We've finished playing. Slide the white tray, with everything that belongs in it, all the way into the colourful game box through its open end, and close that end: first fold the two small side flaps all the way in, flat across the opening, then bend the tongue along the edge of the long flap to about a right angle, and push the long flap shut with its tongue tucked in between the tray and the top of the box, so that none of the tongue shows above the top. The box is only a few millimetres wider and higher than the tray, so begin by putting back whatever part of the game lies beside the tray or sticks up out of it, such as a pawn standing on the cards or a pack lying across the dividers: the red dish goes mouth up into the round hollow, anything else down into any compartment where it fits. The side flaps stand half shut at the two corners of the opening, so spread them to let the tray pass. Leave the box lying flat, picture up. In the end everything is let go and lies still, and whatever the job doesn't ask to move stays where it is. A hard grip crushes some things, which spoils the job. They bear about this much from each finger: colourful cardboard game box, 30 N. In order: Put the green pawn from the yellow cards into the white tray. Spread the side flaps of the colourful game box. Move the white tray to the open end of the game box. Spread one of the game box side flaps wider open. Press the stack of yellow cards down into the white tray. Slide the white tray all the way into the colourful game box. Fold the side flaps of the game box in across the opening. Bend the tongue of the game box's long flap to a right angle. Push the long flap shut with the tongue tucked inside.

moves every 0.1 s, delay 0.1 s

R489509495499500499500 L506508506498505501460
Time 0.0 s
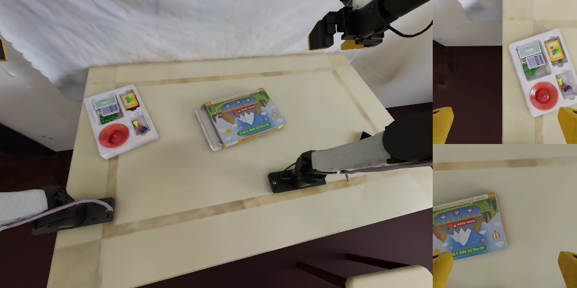C564 R580566357490588547598502519094 L385566321490588547598500521094

R478518489498500498500 L511515512496510502460
R472521485498501497500 L515520517494514503460
R473517483500504496500 L515522518494516504477
R474516483500506496500 L515522518494517504490
R476517484500506496500 L515521517494517504500
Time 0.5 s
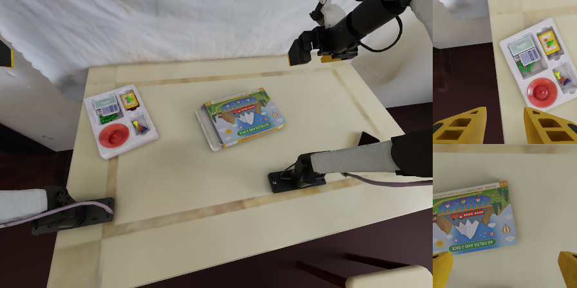C564 R569576352491591540597499524094 L390572326496591542600501507032

R477518486500507496500 L515521518495517505500
R476518486501507496500 L516522518495518505500
R476517486501507496500 L516522517494517505500
R476517487501508497500 L515522517494517505500
R476517488501508497500 L515522518494518504500
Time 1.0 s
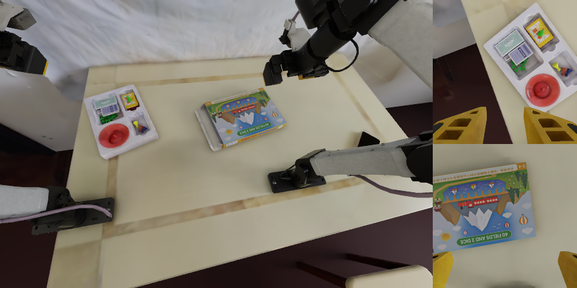C564 R557585345496593536597494525094 L396580332500593536599505487032

R476519489501508497500 L515522518495518504500
R474522489500507496500 L516522519495518504500
R473523489500507496500 L517521519495518504500
R473523489500507496500 L516520518495518504500
R473522490500507497500 L516518520496518504500
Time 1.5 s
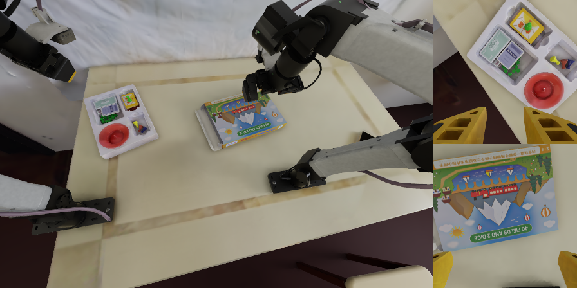C564 R543596338503595532597489524094 L404592339504597524593505464032

R472523489500507497500 L516515523498518504500
R472522489500506497500 L516512525499518504500
R472523488500505497500 L516511526499519504500
R471523489500505497500 L516512526499519504500
R471522489500505497500 L516512525499518504500
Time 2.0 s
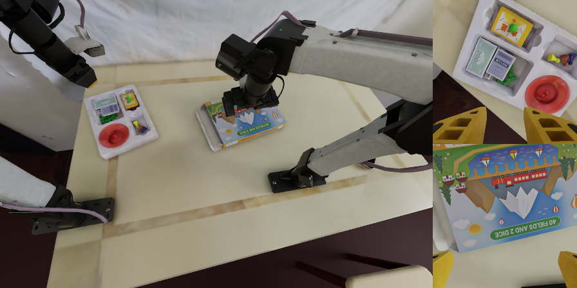C564 R531606331509596528596484522094 L410602346505599513583504444032

R472525490500505497500 L517514525498519504500
R471525491501505498500 L518515526497520504500
R474521494501504499500 L516513523497518503500
R483525498502503501500 L516515522497519503500
R490526503503503503500 L515514522498518503500
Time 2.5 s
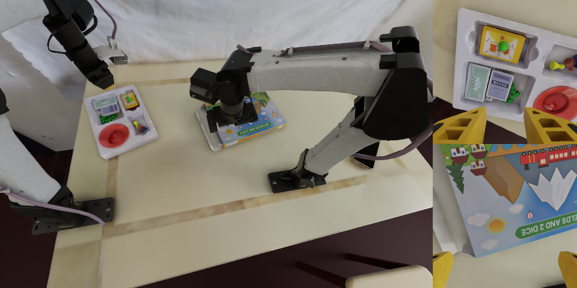C564 R522619326516596524595478521094 L417611353503600504568501427032

R499529501502502501500 L515513521498517503500
R504524499 L511508516499513502500
R503513500 L508509514501510501500
R500504501 L506509512502508500500
R499501502 L506511510501506500500
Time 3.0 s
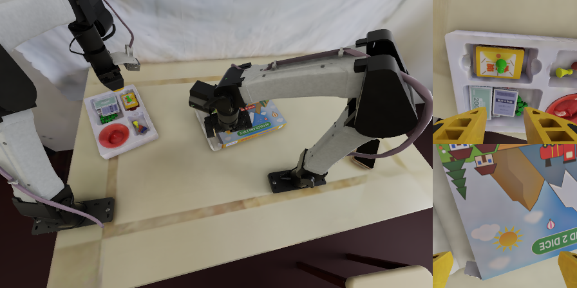C564 R521628326515596525596480520094 L421617358501600499556499417032

L506512509501505501500
L506511508501505501500
L505510507501504500500
L504511505500504500500
L504513503499504500500
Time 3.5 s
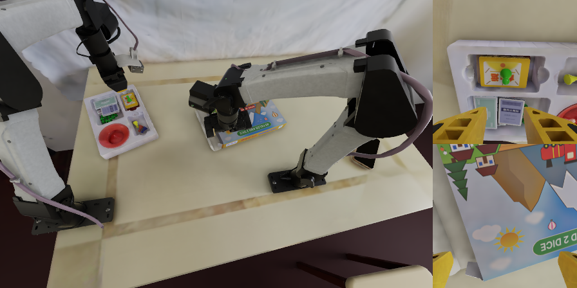C564 R521628326515596525596480519094 L422621360500600500553500415032

L504514502498504501500
L504512501498503501500
L504509501499503500500
L503506501
L502505501
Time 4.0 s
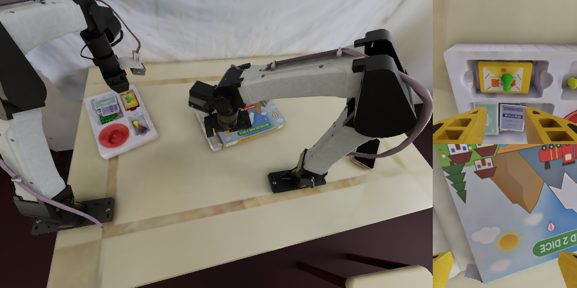C564 R521628327515595526596480518094 L422623361500600499551500414032

L502504500
L502504501
L502504500
L502504500
L502503500
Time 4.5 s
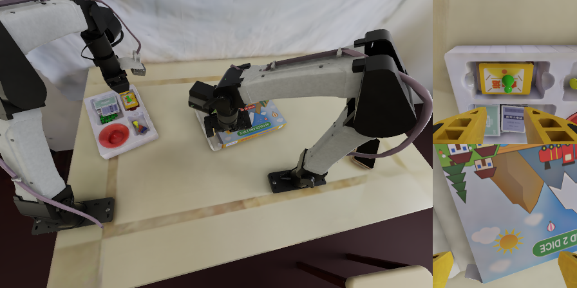C564 R521628327515595526596480518094 L423624361500600500550500413032

L501502500
hold
hold
hold
L500504500502500500500
L499509499503500500500
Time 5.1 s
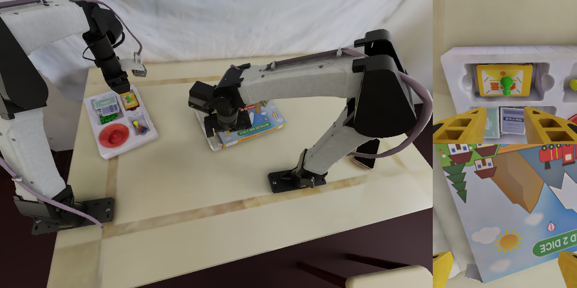C564 R521628327515595526596480518094 L423625361500600499549500413032

L499512496
L499507496500500500500
L499502499
L500502500
L499504499500500500500
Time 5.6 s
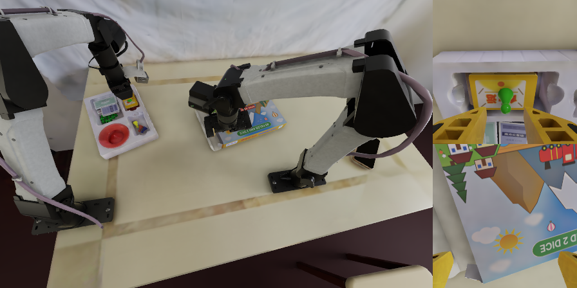C564 R521628327515595526596480518094 L423632361499600499549500413032

L499504498
L500505500
L500507499
L499507499
L499505498
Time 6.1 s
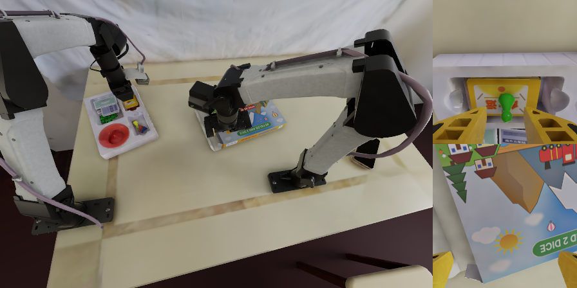C564 R521628327515595526596480518094 L423634361500600500549500413032

L499503498
hold
hold
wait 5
R500507498 L500500500500500500495
R501514496 L500500501500500500495
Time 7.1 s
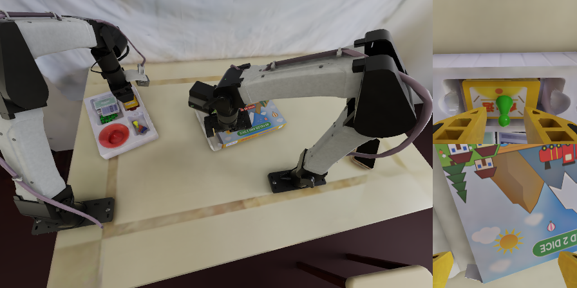C564 R520628327515595526596480518094 L423635360499600499549500413031

R506519498500502499500 L500500500500500500494
R511519502499503499500 L500500501500500500494
R511518505500503499500 L500500501500500500494
R510518505 L500500501500500500494
R506509500500495500500 L501490505503500500494
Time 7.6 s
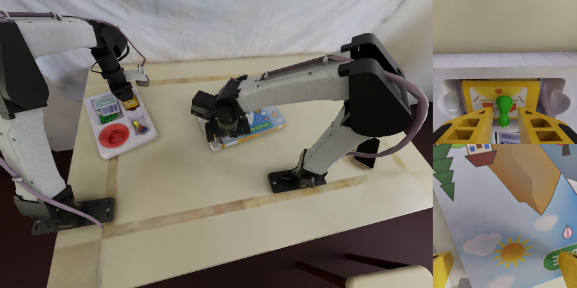C564 R522635326515595527596480518094 L423635360499600499549499413020

R504504495500487501500 L501481510506500499494
R505504491499482500500 L501474510506500499494
R506505490498479499500 L501468509506500499495
R507505490498478498500 L504464502505499499495
R507506490497478498500 L506464493504499500500
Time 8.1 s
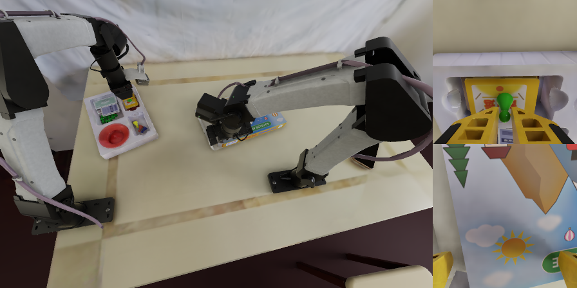C564 R522635325507595532593482532094 L423633360499600498549499413009

R503503494497484499500 L514466485505499499500
R499500496497489499500 L520468480506499499500
R499492496496495499500 L524476471505499499500
R500484497496500500500 L524484470505498499500
R494469500497501502500 L522487471504497499500
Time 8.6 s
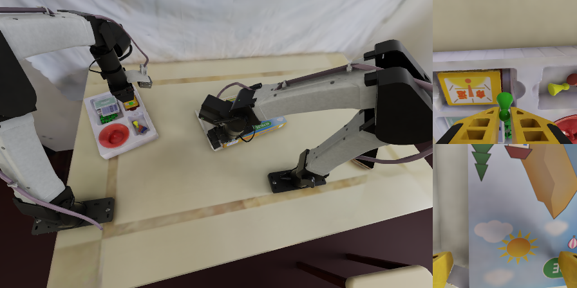C564 R523635324505595532587480545094 L429628351499600498546498411008

R484455505500502505500 L519486474504496499500
R479450507501503507500 L516486479504495499500
R477460520501501507500 L514490483505495499500
R476472532501499506500 L513494486505496499500
R480483537500498503500 L510496488504496499500
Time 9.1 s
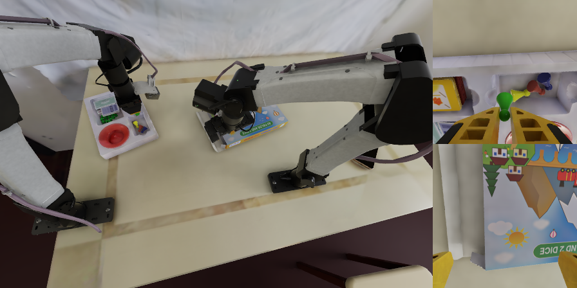C564 R519623326505595531587481544094 L436630341499600498547499412008

R483491538499495499500 L506504492503496499500
R481492538498493500500 L503511496502496499500
R478490541499491501500 L502517496501497500500
R484490530499493501500 L502513496
R484492530499492501500 L501512496
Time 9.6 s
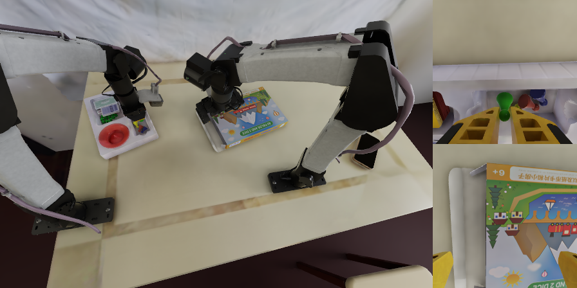C564 R512621342505595531586480548094 L438636338499600500548500412008

R483492532499492502500 L501510497
R483493536499493502500 L501509498
R486493530499494502500 L500508497
R490500520499494501500 L500505497
R495505512499495501500 L500505497
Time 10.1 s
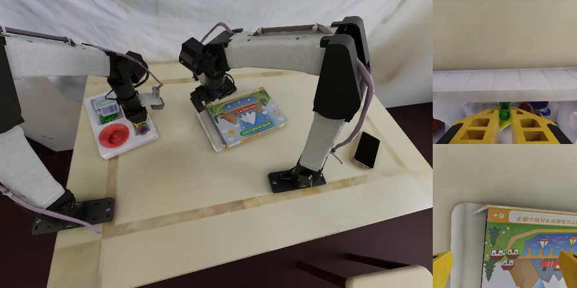C564 R506622353504595531582479553094 L438639338499600500548500412008

R497508509498496501500 L500505497
R498508508498497501500 L500505497
R500509507498498501500 L500504497
R501509506498498501500 L500505497
R502509504498498500500 L500504497
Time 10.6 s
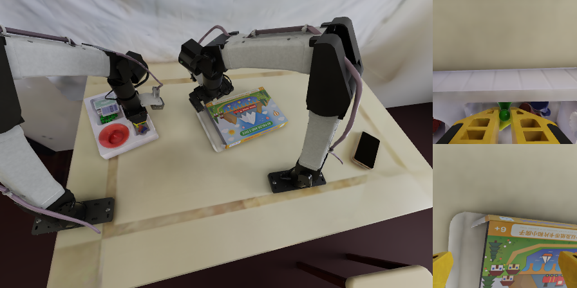C564 R505625355502595531580479557094 L438639338499600500548500412008

R503511504497498499500 L500504497
R503511504497498499500 L500504497
R503508503 L500504497
R503504502 L500504497
R503502502 L500504497
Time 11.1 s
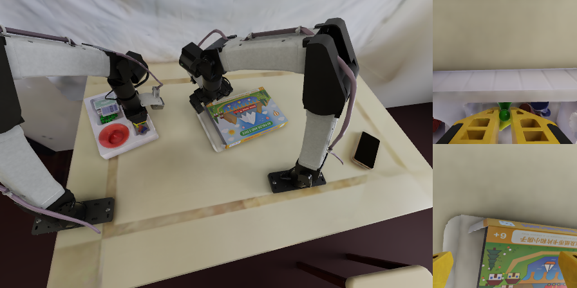C564 R505628356503595531578479558094 L438639338499600500548500412008

R502502502 L500504497
R502502502 L500504497
R502502502 L500504497
R502502502 L500504497
L500504497
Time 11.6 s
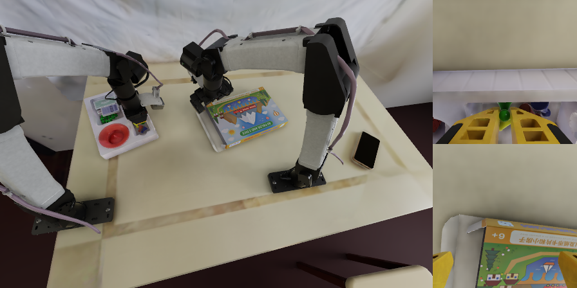C564 R505628357503595530578480559094 L438639338499600500548500412008

L500504497
L500504497
L500504497
L500504497
L500504497
R504505499 L500504497499499500511
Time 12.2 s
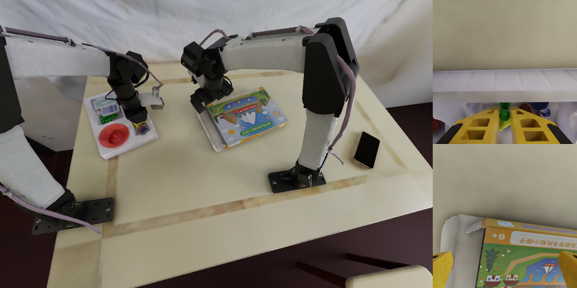C564 R505628357502596529578480559094 L438639338499600500548500413008

R507510499500498500500 L500504497499499500511
R511512498 L502495502502499499507
R511509499500496500500 L505483511506499498500
R511505501501497501500 L505476510506499498500
R510502503501498502500 L504469510505499498500
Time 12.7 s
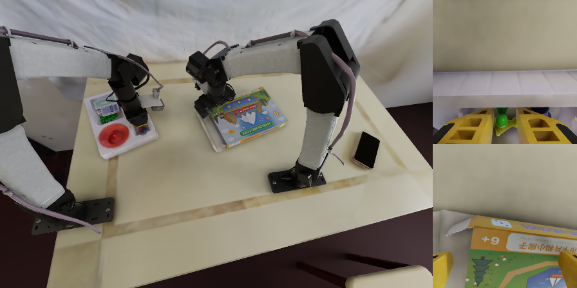C564 R509635356503596528577480561094 L438640338499600499549500413019

R508499503 L498456513506499498500
R507499501 L492445520509498496500
R506499498 L491446523511498496500
R505499498 L484450525512499493500
R505499498 L481458523511501492500
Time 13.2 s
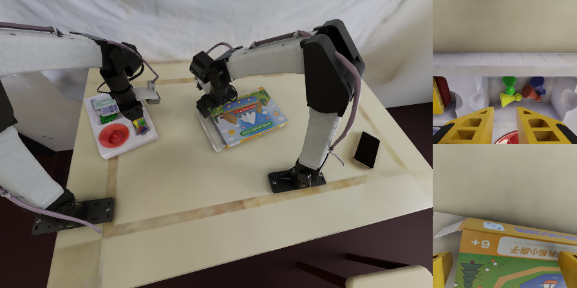C564 R510636358501595530576480562094 L436631339499600499551499414019

R504499498 L480462521511502491500
R503499498 L488473517509503493500
R501499498 L496482512507504494500
R500499498 L500488510506504495500
R499499498 L499491508505503496500
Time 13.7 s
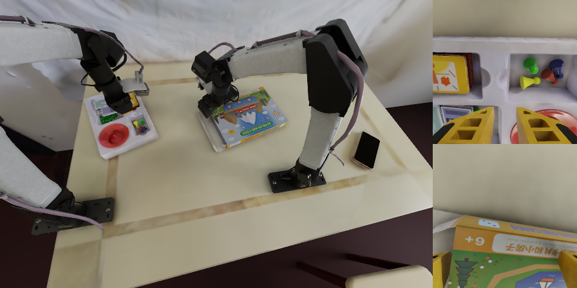C564 R511635358501596530576480562094 L429628342505600502552499415019

R499498499 L497494505503503497500
R498498499 L497497502502502498500
R498498499 L497500501501502498500
R498498499 L497502501
R498498499 L497501501
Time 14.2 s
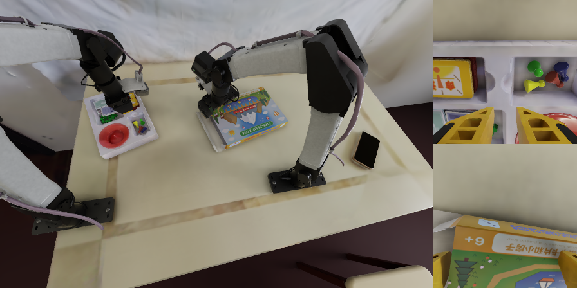C564 R511636358501596529576480562094 L429629343506600504550500414019

R498498499 L497500501
R498499500 L497498500
R498499500 L498498501
R498499500 L498497501
R498499500 L498497502
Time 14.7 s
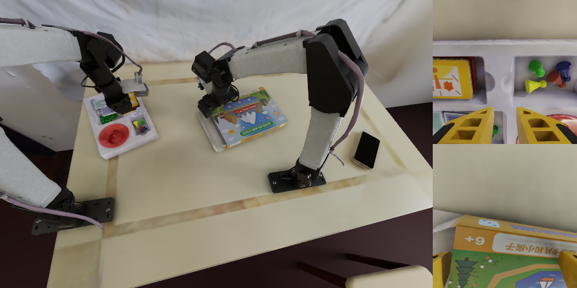C564 R511635358501596529576480561094 L429629343507600504550500413019

R498499500 L499497502
L500497501
R499499500 L500497501
L500497501
L500497501
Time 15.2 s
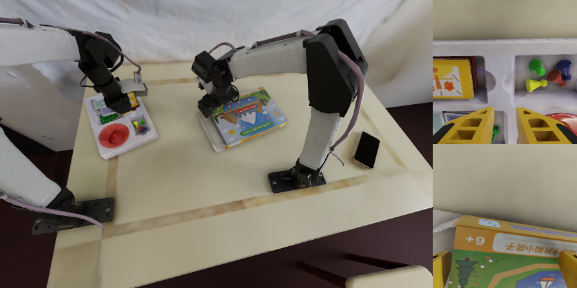C564 R511635358501596529577480561094 L428629343508600504549500413019

L500497501
L500497501
L500497501
R501510500500500498500 L499507502500500500531
R502520499499500497500 L497515504500499500531
R504525499499500497500 L497521502500499500514
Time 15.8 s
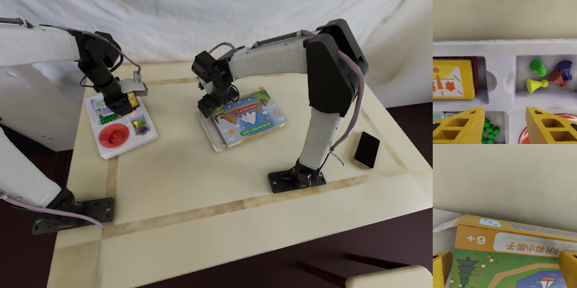C564 R511635357501596529577481561094 L428629344508599506549501413042

R504529499498500497500 L497526496497499500500
R498526499498505497500 L498528493495500500500
R491522499497510498500 L499526494496500500500
R491522502497516498500 L499520494496500501500
R491522503497519498500 L499515494496500501500
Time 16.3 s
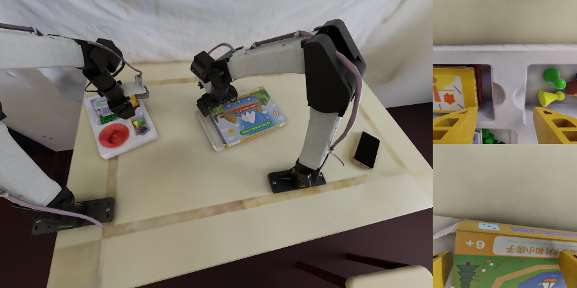C564 R510636359502595532581479556094 L428636345509599507550502413049

R491522504497520499500 L499511495497500501500
R491522504497521499500 L500510495
R490516502498515501500 L500510495
R490511501500509502500 L499510495
R492503498499503502500 L499508496
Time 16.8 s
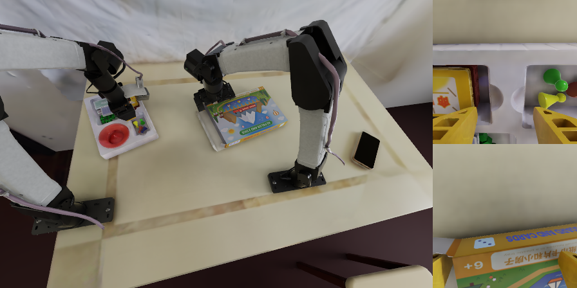C564 R509636362510595530591479536094 L427637345509599506550501413049

R492496498 L500505497
R493489498499499501500 L500502499
R492481501
R498484491503499501500
R503488481504500501500
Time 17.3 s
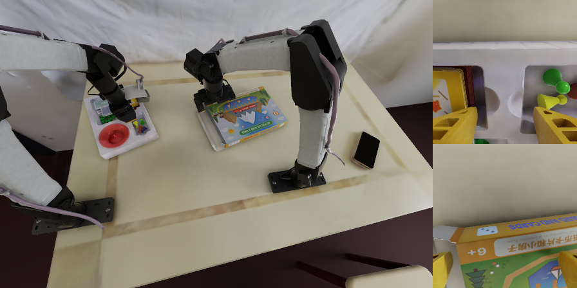C564 R509635359510596525592481536094 L427638344509600505550500413049

R511493469503502499500
R508496480503502499500
R508496480504504500500
R511495475505505500500
R511494473505505500500
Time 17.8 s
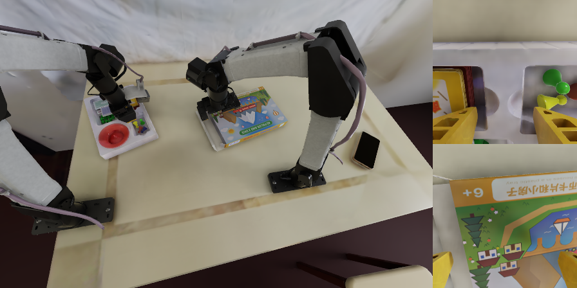C564 R514634346512597523592481534094 L427639344509600504550500413049

R510493473506505501500
R512494472506506500500
R512495474506506500500
R511495477506506500500
R511495480506506500500
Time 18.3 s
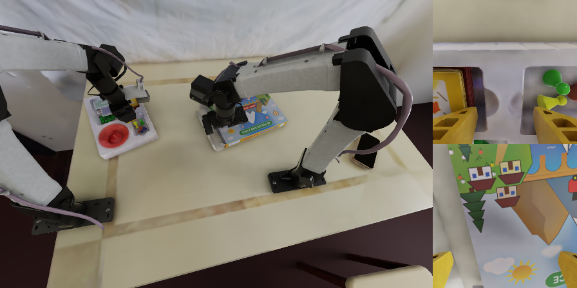C564 R519633332512597522593482530094 L427639344508600504550499413049

R510495482506505499500
R509496486506504499500
R506497492506503499500
R507499502506503499500
R508500508506503499500
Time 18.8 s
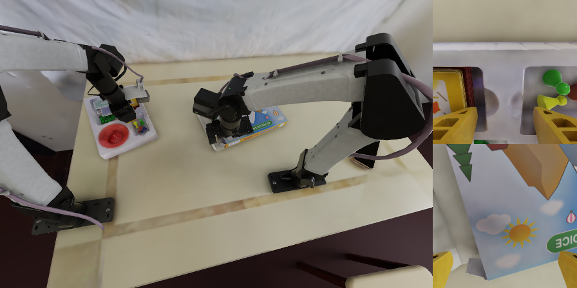C564 R522632322513597522595482525094 L427639344508600504550499413049

R508501512506502499500
R507501512506501499500
R506501514506501499500
R506502514506500499500
R506502514506500499500
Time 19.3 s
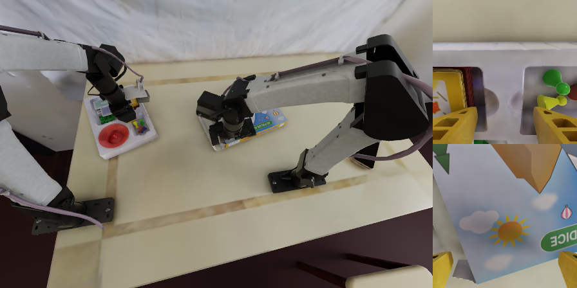C564 R525634322514597522596481522094 L427639344508600504550499413049

R506501513506499498500
R504498512506498498500
R502498511506498499500
R502497511506498499500
R502498511506498498500
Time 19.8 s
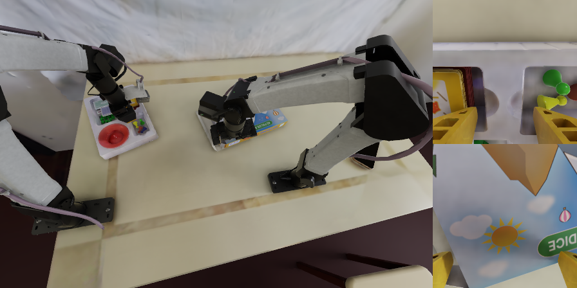C564 R526635323514597522596482521094 L427639344508600504550499413049

R502498511506498498500
R502498510505498498500
R502498507503499498500
R501499504
R500500502
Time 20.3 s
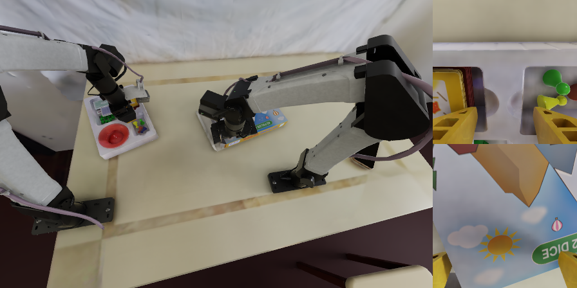C564 R527635325514595526595480522094 L427639344508600504550499413049

hold
hold
hold
R498509497499499499500
R498517494498498498500
R499522494498498497500
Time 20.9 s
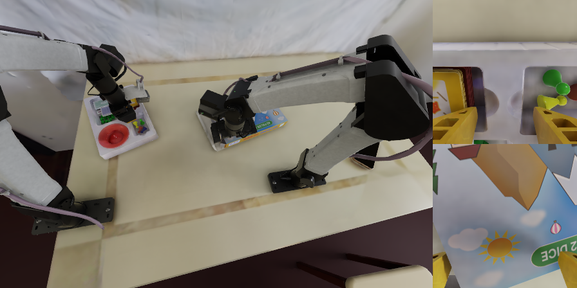C564 R526635326514595527595480522094 L427639344508600504550499413049

R503524493498499496500
R503520491498494497500
R503516488497489499500
R504515484495485499500
R504515483493482499500
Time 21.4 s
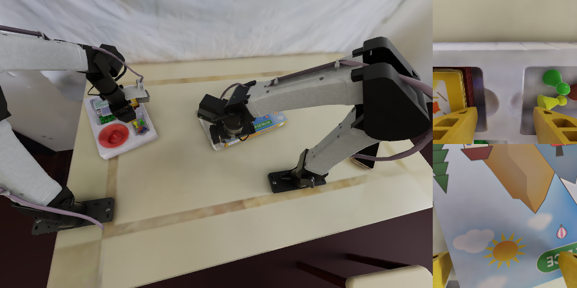C564 R525636327512593534594478527094 L427639344508600504550499413049

R505516482492481498500
R505516481492480497500
R501513483493485498500
R496510486493490499500
R496503488493495500500
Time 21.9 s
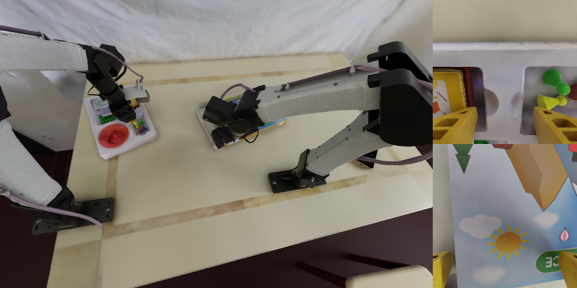C564 R526636326506593537588478543094 L427639344508600504550499413049

R496496489493498501500
R496489489493500501500
R493483492494502503500
R488466495497503505500
R485452496498503506500
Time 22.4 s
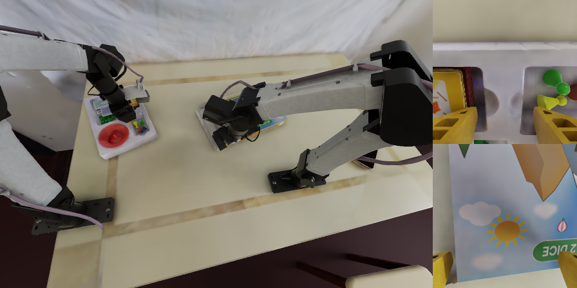C564 R527633323510595531585476546094 L427639344508600504550499413049

R487451500501501512500
R491458502504498516500
R496463501505494518500
R497465501505490518500
R498469500506487517500
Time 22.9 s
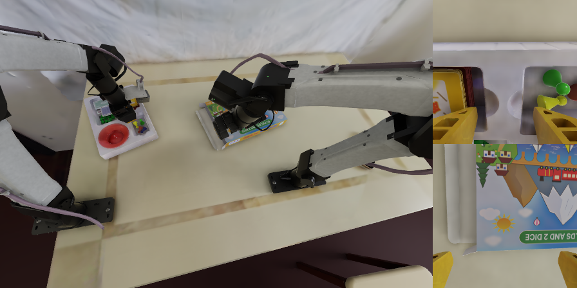C564 R525615325494593537588487546094 L427639344508600504550499413049

R497472499506485516500
R498484497503488510500
R499495495499492504500
R498505493497495500500
R498506494497496500500
